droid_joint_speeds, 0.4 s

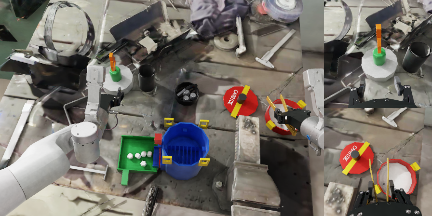R joints 92 53 -96 -93 113 38 -30, 602 -201 130, 66 19 -72, 28 -96 1, 31. L joints -91 62 110 -100 -107 3 41, 600 325 103, 86 9 -50, 10 -99 0, 58. Camera 169 87 879, 46 7 -89, 16 -99 0

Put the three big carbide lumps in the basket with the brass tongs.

[-0.21, 0.56, -0.08, -0.71, -0.25, -0.56, -0.15, 0.63, 0.00, 0.00, 0.00, 0.00, 0.00, 0.00, 0.00, 0.18]
